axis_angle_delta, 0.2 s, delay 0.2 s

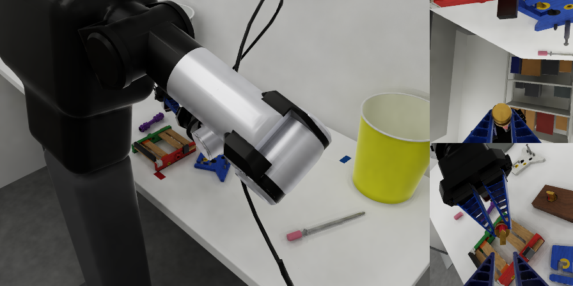R 228 -43 172, 39 81 -44, 64 -58 -50, 21. L 252 10 146, -39 -81 -43, 92 -39 -10, 20. Camera -364 -746 822, 54 56 -62, 72 -70 -1

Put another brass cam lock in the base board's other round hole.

right position: 0.4 1.1 -0.5; rotation: -0.19 0.91 -0.37 0.1; gripper: 2.1
left position: 0.0 -0.1 0.0; rotation: -0.19 -0.61 -0.77 0.2; gripper: 0.5
